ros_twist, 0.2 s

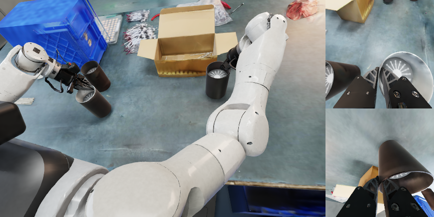R 600 -327 152, 33 33 -88, -72 70 0, 5. L 428 278 150, 15 -44 -89, -94 -33 1, 4. Camera 26 -281 730, 48 26 -84, 22 -96 -18

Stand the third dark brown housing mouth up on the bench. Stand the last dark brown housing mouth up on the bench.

right_twist: {linear: {x: -0.002, y: -0.001, z: -0.002}, angular: {x: 0.00, y: 0.00, z: 0.00}}
right_gripper: {position: 0.000}
left_twist: {linear: {x: -0.004, y: 0.004, z: -0.012}, angular: {x: 0.00, y: 0.02, z: 0.00}}
left_gripper: {position: 0.000}
